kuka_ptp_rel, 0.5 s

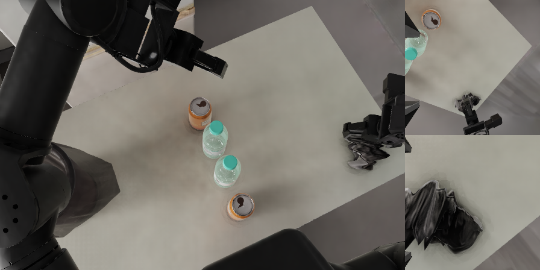R joints 90 -78 -62 -111 -144 35 -52, 235 -468 67, 0 0 -100, -59 -81 0, 106. L joints 68 172 96 -52 127 88 1, 447 -82 414, -12 -54 -84, -74 -51 44, 77. Camera 157 42 1050, 25 -10 -96, -37 -93 0

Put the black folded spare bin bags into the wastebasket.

R: GRIP(106.2)
L: PTP_REL {A1 -4.29, A2 -2.52, A3 -8.97, A4 -2.97, A5 13.55, A6 -5.38, A7 4.54}
L: GRIP(78.1)
